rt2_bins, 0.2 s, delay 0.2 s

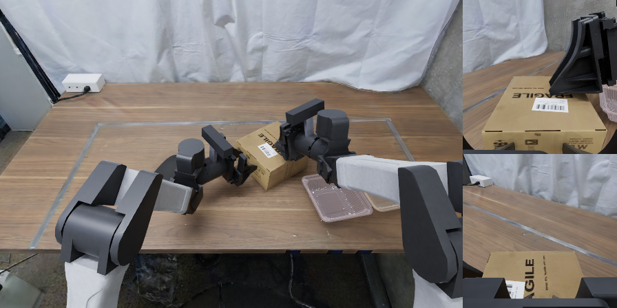R 556 -115 96, 81 49 -32, 52 -85 4, 26. L 523 -17 62, 59 -80 -10, -81 -59 -3, 60. Camera 9 21 638, 69 1 -73, 0 -100 -1

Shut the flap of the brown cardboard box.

0 128 128 128 127 128 127 167 130 126 129 128 128 128 46
